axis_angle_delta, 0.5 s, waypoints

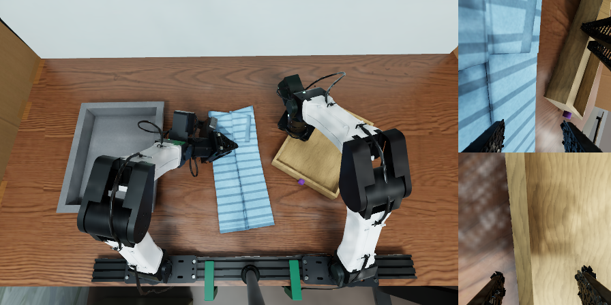R 421 -163 36, 16 -17 -97, -54 -84 6, 43. L 351 49 61, 18 -82 -54, 8 -54 84, 35. Camera 64 35 799, 35 3 -94, 1 -100 -3

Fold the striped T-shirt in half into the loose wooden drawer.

right position: 0.1 1.0 0.5; rotation: 0.64 0.19 0.75 4.9; gripper: 4.4
left position: 0.0 0.3 1.0; rotation: 0.38 -0.40 -0.84 3.8; gripper: 3.6
